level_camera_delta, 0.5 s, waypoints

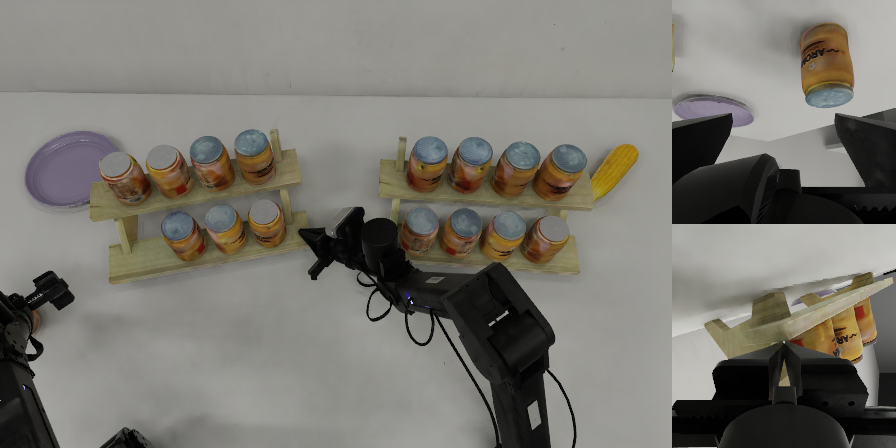R -72 836 422, -84 25 48, -53 -30 -79, 0. L -518 752 251, -44 73 52, -76 0 -65, 84. Camera 892, -1 88 47, 100 1 0

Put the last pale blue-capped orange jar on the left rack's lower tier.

R502514496495500497500 L457523478501483502501
